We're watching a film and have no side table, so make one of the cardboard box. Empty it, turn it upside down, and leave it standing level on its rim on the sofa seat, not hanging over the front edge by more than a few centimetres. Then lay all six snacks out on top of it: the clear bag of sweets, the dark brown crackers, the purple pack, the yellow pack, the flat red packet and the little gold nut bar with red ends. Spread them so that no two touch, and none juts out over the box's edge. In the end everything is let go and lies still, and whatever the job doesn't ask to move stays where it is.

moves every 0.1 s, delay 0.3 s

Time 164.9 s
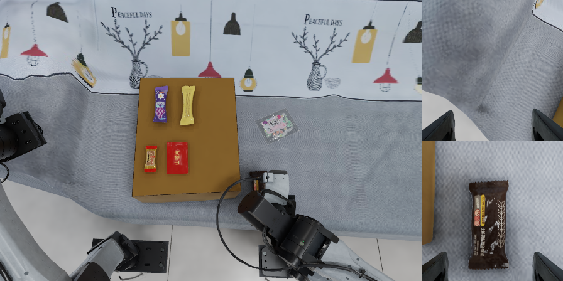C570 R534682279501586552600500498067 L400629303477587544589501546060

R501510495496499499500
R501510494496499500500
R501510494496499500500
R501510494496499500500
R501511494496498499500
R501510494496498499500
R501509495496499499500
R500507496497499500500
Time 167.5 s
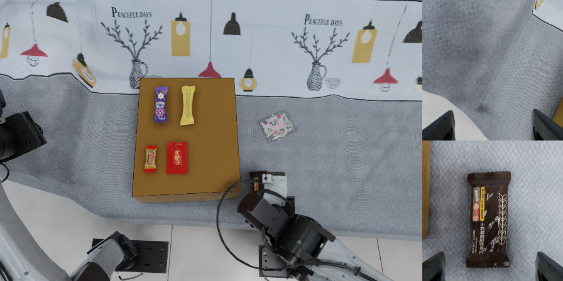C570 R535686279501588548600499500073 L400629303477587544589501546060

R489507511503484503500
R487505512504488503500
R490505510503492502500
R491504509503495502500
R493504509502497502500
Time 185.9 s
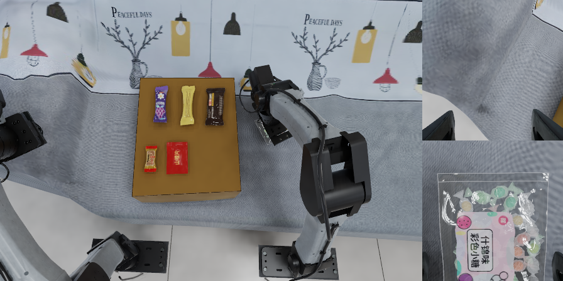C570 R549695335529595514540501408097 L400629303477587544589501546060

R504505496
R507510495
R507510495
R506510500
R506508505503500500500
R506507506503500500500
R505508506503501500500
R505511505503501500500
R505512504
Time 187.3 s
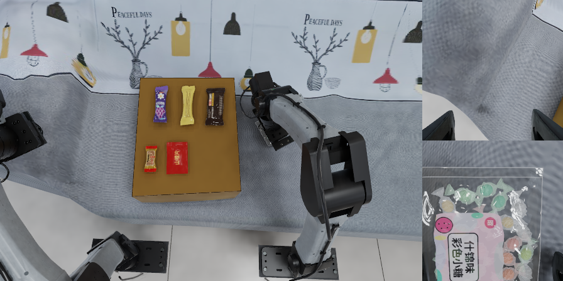C570 R550698331530595511541497409097 L400629303477587544589501546060

R505518504502501500495
R505518504502501500495
R505518503501501500495
R505517501500502500495
R506517501500502500495
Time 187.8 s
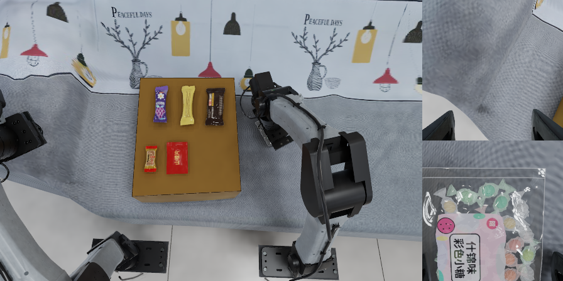C570 R550698332530595512541499409094 L400629303477587544589501546060

R506517499499502499495
R506517498499502499495
R506517498499502500495
R505517498498502500495
R505517498498502500495
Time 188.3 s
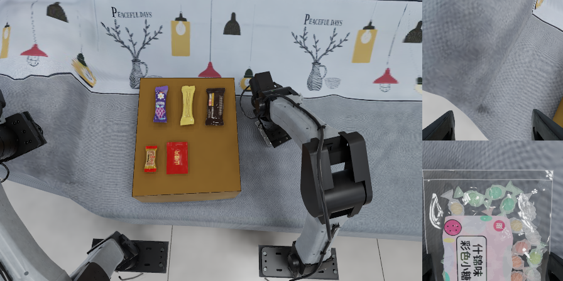C570 R550698333530594514542500409085 L400629303477587544589501546060

R504517498498502500495
R504517498498502501495
R504517498498502501495
R504517498498502501508
R504517498
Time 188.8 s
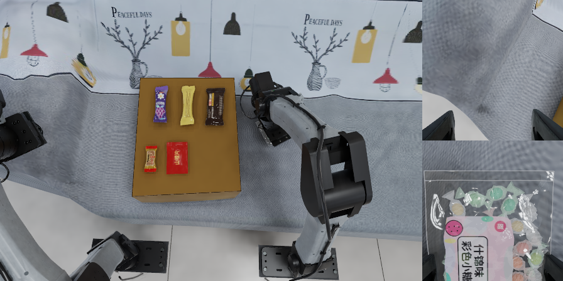C570 R550698333531594514542500409080 L400629303477587544589501546060

R504517498
R504517497
R504517498
R504517498
R504517498
R504517498
R504517498
R502497499
R500477499
R496456499499497501500
R493437498501493501500
R486426492502488502500
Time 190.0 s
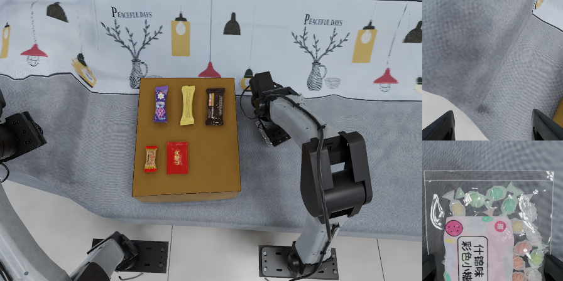C570 R550698333531594513542499409080 L400629303477587544589501546060

R481418486503484502500
R474418482502480502500
R471423477501478502500
R469434472500476502500
R467442468500475502500
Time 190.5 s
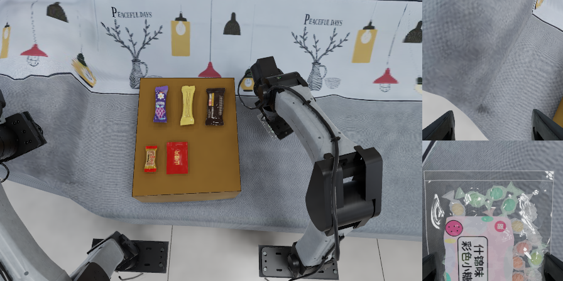C570 R548679332530594517551499414080 L400629303477587544589501546060

R464454466500474503500
R463463467500474503500
R473473477501482504500
R472481478501482504500
R469487477501480503500
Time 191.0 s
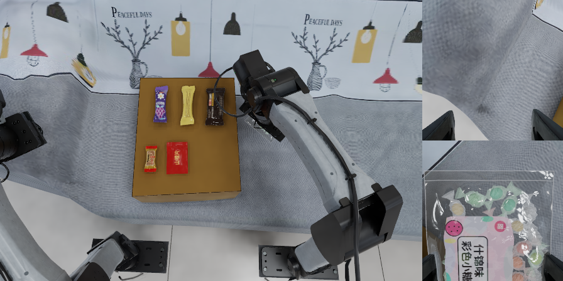C570 R536659324525594524574497433080 L400629303477587544589501546060

R461489472502476504500
R458491470502474504500
R458489473503475505500
R456488476504475506500
R468488484504482507500
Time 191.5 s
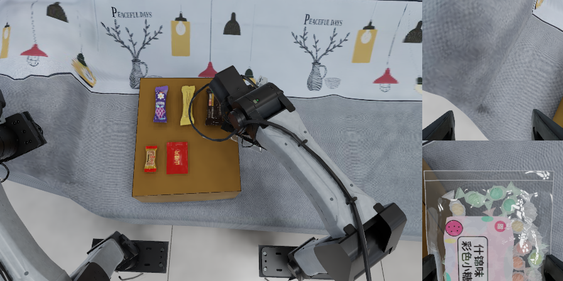C570 R524656315520594528589494456080 L400629303477587544589501546060

R468490484504483507500
R466491484505482508500
R468492485505484508500
R470497486505486508500
R475500491505489509500
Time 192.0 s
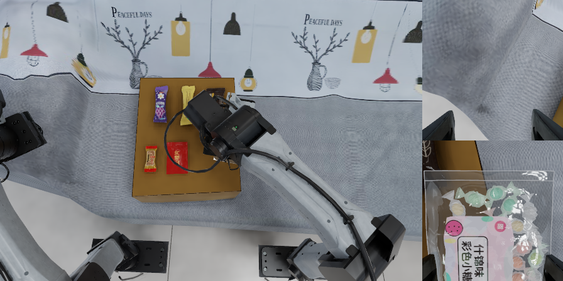C570 R512656306513594531598492481080 L400629303477587544589501546060

R475503492504490509500
R476501494504491509500
R476497495505493510500
R479495496505494510500
R483495498504496510500
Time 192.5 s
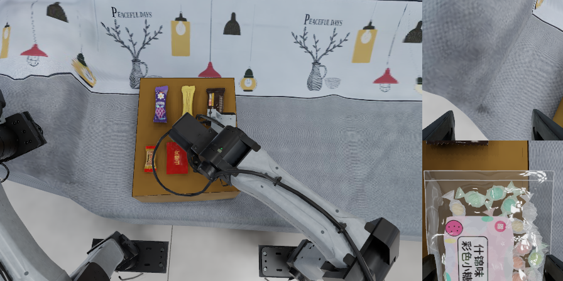C570 R506661301509594532600491497080 L400629303477587544589501546060

R487495501504498510500
R488496502504499509500
R489496502504499509500
R489495503504500509500
R489493503504500509500
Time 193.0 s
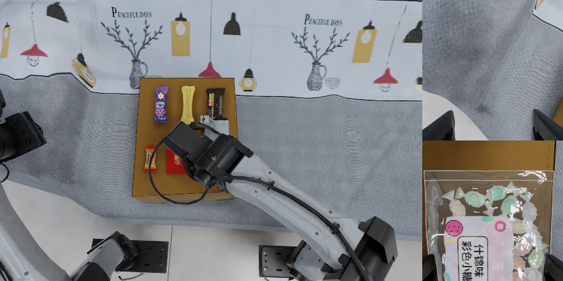C570 R503664300508594533600491502080 L400629303477587544589501546060

R489491503504500509500
R490490502504500509500
R490491502504500509500
R490490502504500509500
R490490502504500508500
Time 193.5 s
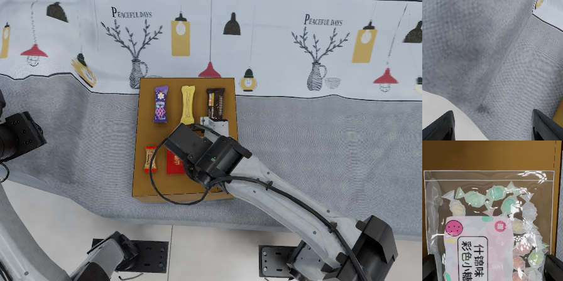C570 R503666300507594533600492502080 L400629303477587544589501546060

R491490502504500508500
R491490502504500508500
R491490502504500508500
R491490502504500508500
R491490501504500508500
R491491501503500507500
R492493500502500506500
R493496500501499504500
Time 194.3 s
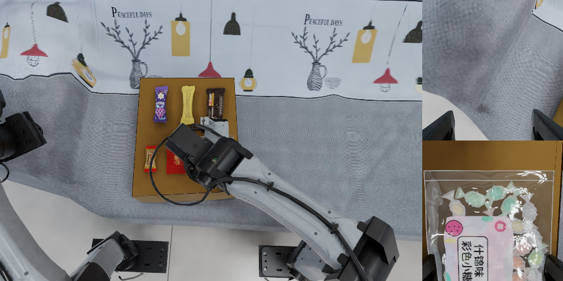C570 R502665300505594535600494501080 L400629303477587544589501546060

R494496499501499504500
R494496499500500504500
R494497499500500504500
R495496499500500504500
R495496499500500504500
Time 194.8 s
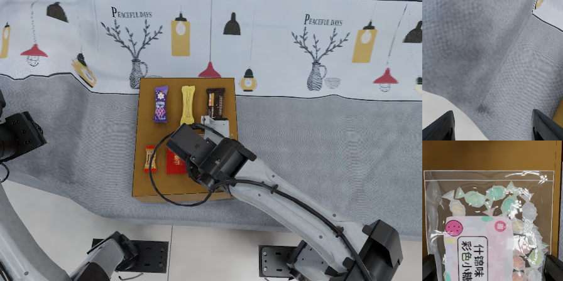C570 R502664301503593536600496501080 L400629303477587544589501546060

R495497499500500504500
R495496499500500504500
R495496499501500504500
R495496499500500504500
R495496499501500504500
R495496499501500504500
R495498499500500504500
R495500499500500503500
R495499499500500503518
R495499499500500504518
R495498499501500504510
R495498499501500503500
R495497499500500504500
R495496499501500504500
R496483493500500503500
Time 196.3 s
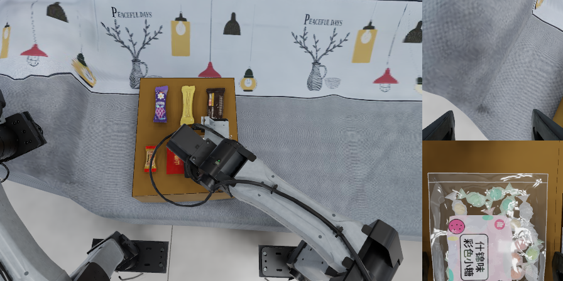C570 R501665301503593536600496501097 L400629303477587544589501546060

R497470487500500503500
R499452480501495504500
R502438475502491505500
R519446481501493503500
R534462488499495501500
R538480493496496498500
R542490499496498497500
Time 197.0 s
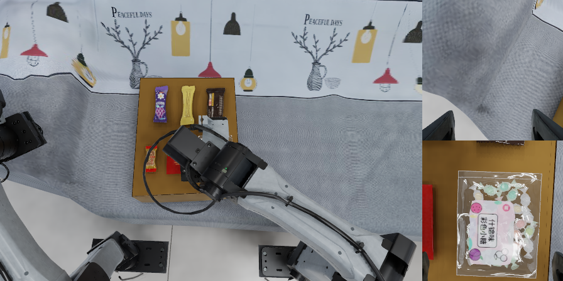C570 R500653297496592540600501506097 L400629303477587544589501546060

R542495501497498498500
R541498502498498499500
R542497504500499499500
R539495508502499500500
R536494510503499501500
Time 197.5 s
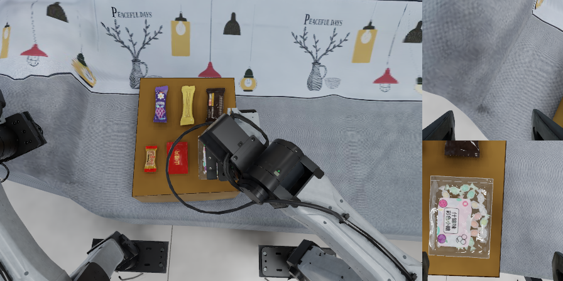C570 R515644297497591541600501506097 L400629303477587544589501546060

R535493512504500501500
R532491513505500501500
R529491513505500502500
R518493511504499502500
R513493509504498502500
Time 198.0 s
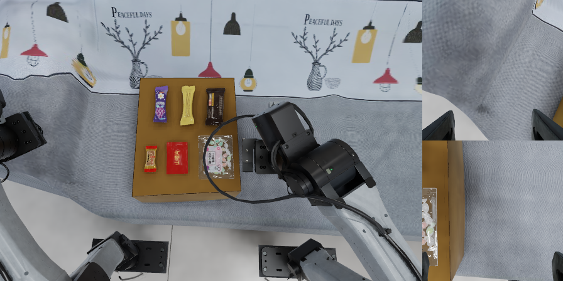C570 R535643300502590543600498499097 L400629303477587544589501546060

R510494509504498502500
R512493509504499503500
R511493509504499503500
R507493508504498503500
R504493508504498503500
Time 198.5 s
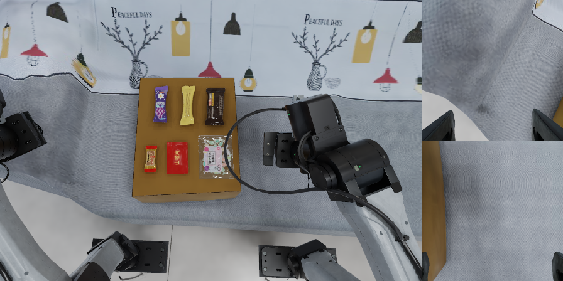C570 R544641302504590544600497497097 L400629303477587544589501546060

R503493508504498503500
R504492508504499503500
R505492509505499503500
R503491509505499503500
R500491508505499503500
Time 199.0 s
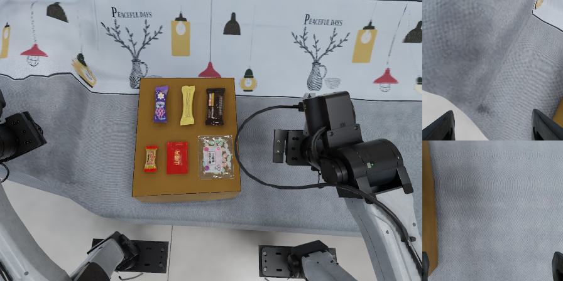C570 R549641303505590544600496496097 L400629303477587544589501546060

R497492507505498504500
R496492507505498504500
R497492507505499504500
R496492507505499503500
R497492507505499503500
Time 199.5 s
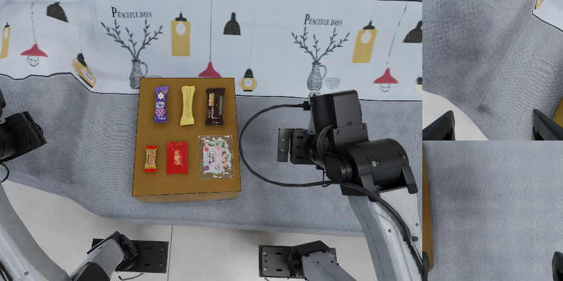C570 R551641304506590544600496495097 L400629303477587544589501546060

R496492507505499503500
R496492507505499504500
R496492507505499504500
R496492507504499504500
R496492507504499504500
R496492507505499503500
R497492507505499503500
R497492507505499503500
R496492506504499504500
R496492506504499504500
R496492507504499504500
R496492507505499503500
R497492507505499503500
R497492507504499503500
R496492506504499504500
R496492506504499504500
R496492507504499504500
R497492507505499503500
R497492507505499503500
R497492507505499503500
R496492507504499503500
R496492507504499504500
R497493506504499503500
R498493506504499503500
R498493505504500503500
R498493505504500502500
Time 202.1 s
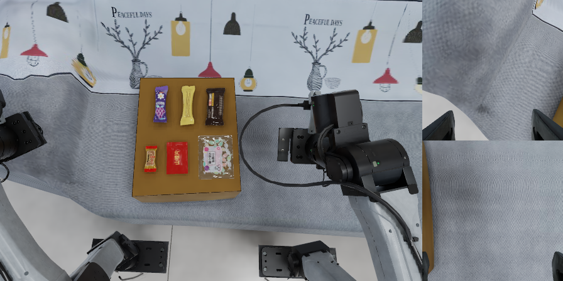C570 R551641304505589545600496495097 L400629303477587544589501546060

R497493505504500502500
R497493505504500502500
R497493505503499503500
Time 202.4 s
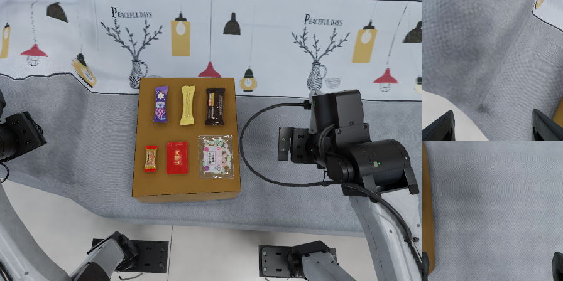C570 R551641304505589545600497496097 L400629303477587544589501546060

done
